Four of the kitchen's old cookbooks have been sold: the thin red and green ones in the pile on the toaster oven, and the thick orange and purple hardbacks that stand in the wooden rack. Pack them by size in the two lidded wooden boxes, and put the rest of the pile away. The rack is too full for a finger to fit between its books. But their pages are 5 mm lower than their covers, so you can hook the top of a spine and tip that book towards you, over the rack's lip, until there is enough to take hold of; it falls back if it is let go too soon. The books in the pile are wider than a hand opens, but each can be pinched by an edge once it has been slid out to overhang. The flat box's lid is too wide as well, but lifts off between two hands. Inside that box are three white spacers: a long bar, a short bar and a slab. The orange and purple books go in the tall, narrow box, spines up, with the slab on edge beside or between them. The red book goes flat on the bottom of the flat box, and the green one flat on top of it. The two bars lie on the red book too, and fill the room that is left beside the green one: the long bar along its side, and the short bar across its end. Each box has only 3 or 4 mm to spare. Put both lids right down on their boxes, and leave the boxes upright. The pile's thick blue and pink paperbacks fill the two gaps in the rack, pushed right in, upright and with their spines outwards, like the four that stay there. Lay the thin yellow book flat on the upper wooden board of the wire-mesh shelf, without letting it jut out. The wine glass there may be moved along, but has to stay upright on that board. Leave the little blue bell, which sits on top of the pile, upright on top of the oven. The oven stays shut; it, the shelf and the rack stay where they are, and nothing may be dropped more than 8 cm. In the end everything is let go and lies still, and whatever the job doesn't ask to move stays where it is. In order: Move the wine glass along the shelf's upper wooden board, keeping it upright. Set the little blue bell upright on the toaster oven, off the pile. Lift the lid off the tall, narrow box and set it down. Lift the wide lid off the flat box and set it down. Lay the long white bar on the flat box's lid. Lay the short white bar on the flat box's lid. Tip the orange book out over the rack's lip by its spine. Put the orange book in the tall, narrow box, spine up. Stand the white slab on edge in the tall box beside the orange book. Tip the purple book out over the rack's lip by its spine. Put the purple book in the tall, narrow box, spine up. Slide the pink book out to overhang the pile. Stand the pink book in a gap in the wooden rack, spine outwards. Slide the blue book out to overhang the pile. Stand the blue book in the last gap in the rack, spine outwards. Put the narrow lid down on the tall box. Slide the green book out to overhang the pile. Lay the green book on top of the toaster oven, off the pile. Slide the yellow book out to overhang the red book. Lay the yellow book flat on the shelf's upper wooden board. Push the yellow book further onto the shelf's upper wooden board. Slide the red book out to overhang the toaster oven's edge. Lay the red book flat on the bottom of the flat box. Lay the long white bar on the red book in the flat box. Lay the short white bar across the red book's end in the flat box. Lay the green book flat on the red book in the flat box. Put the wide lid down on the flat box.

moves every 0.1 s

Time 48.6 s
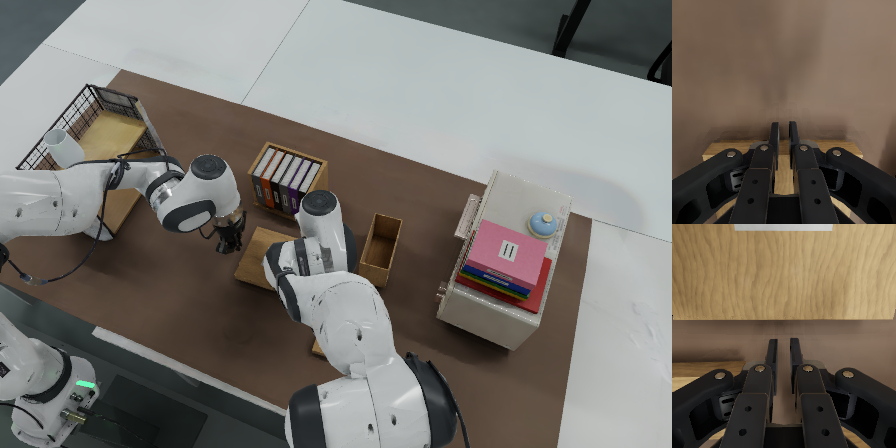C560 R485790380500600501532499595012e503668275 L427789400500600500532500595012e340667340

R497515501 L503517499
R498513501 L503515499
R498510501 L503512499
R499507501 L503509499
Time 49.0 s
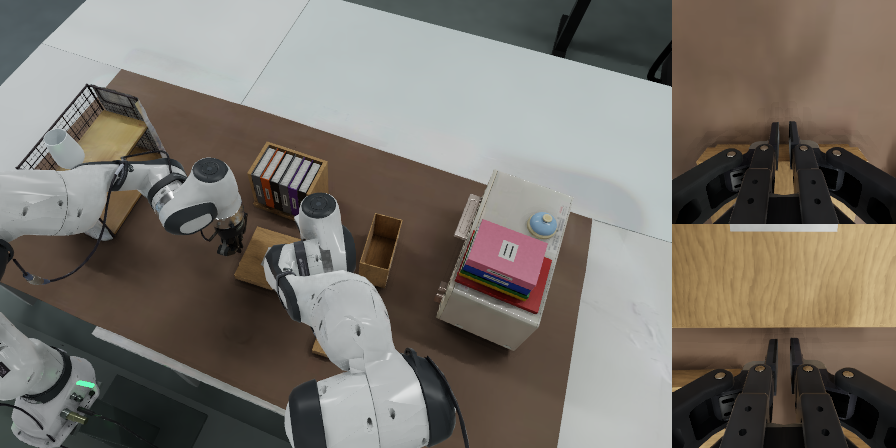C560 R485792380500600501532499595012e503668277 L427791400500600500532500595012e341668341

R499505500 L502507500
R499504500 L502506500
R499504500 L502506500
R499503501 L502506499
